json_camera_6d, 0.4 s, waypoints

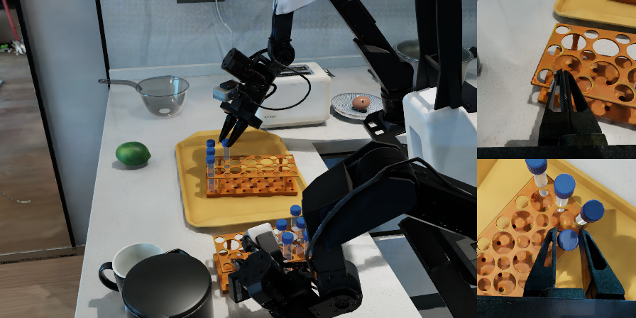R -28 -45 1143, -49 87 1, -67 -38 63, 21. L 1 185 842, -46 -17 87, 88 -21 42, 0. Camera 658, 0 -86 -51
{"right": {"position": [-0.028, -0.045, 1.143], "rotation": [-0.554, -0.306, -0.775, -0.674, -0.381, 0.633], "gripper": 0.021}, "left": {"position": [0.001, 0.185, 0.842], "rotation": [-0.109, -0.962, -0.249, 0.881, -0.210, 0.424], "gripper": 0.000}}

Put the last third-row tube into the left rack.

{"right": {"position": [-0.028, -0.099, 1.105], "rotation": [-0.542, -0.314, -0.780, -0.674, -0.392, 0.626], "gripper": 0.010}, "left": {"position": [0.008, 0.199, 0.848], "rotation": [-0.163, -0.958, -0.237, 0.877, -0.251, 0.411], "gripper": 0.000}}
